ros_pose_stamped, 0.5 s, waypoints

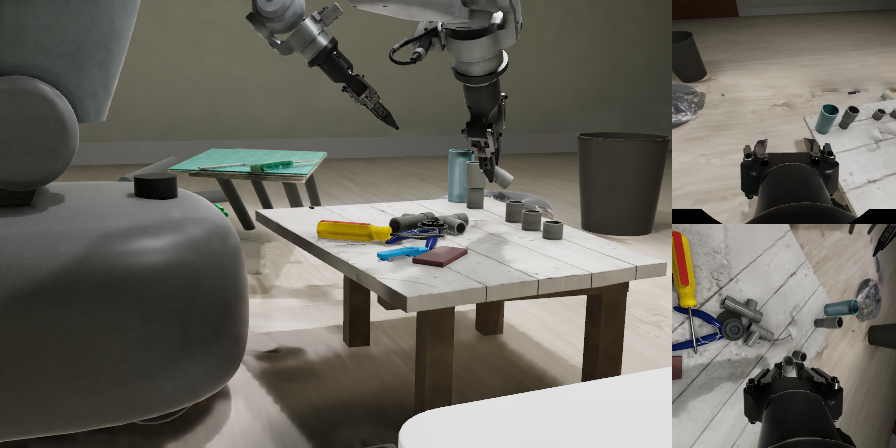R 565 -92 307, 36 46 -82, 53 62 58, 21. L 546 302 347, 69 -12 -71, -17 -99 0, 65. Camera 46 -1171 459, 25 95 -19, 97 -26 0
right_pose: {position: {x: 0.5650, y: -0.0916, z: 0.3068}, orientation: {x: 0.324, y: 0.896, z: 0.288, w: 0.094}}
right_gripper: {position: 0.0207}
left_pose: {position: {x: 0.5458, y: 0.3025, z: 0.3466}, orientation: {x: 0.921, y: -0.079, z: 0.380, w: 0.034}}
left_gripper: {position: 0.0655}

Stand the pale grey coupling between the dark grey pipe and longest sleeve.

right_pose: {position: {x: 0.6022, y: -0.0123, z: 0.2996}, orientation: {x: 0.631, y: 0.692, z: 0.334, w: -0.104}}
right_gripper: {position: 0.0141}
left_pose: {position: {x: 0.5458, y: 0.3025, z: 0.3465}, orientation: {x: 0.921, y: -0.080, z: 0.380, w: 0.034}}
left_gripper: {position: 0.0663}
